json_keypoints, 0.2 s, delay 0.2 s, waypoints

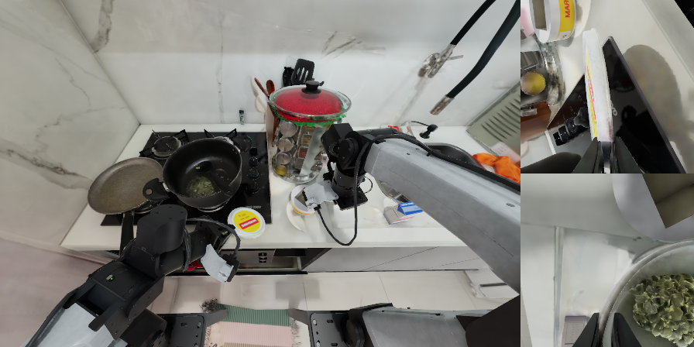R 295 -240 118, 12 -27 -96, 97 22 6, 9. L 214 72 104, 52 -60 -60, -45 40 -79, 8. Camera 59 -3 554, 60 -2 -80, -1 -100 1
{"right": {"points": [280.6, -207.1, 232.4, 280.4, -242.9, 116.9, 308.7, -236.5, 118.5]}, "left": {"points": [151.7, 144.2, 176.5, 207.6, 77.3, 93.0, 220.2, 66.1, 115.0]}}

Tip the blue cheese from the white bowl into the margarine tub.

{"right": {"points": [280.3, -207.0, 240.0, 288.1, -241.9, 125.0, 307.5, -237.4, 126.7]}, "left": {"points": [152.7, 144.0, 177.6, 209.4, 75.8, 96.2, 218.6, 67.6, 112.0]}}
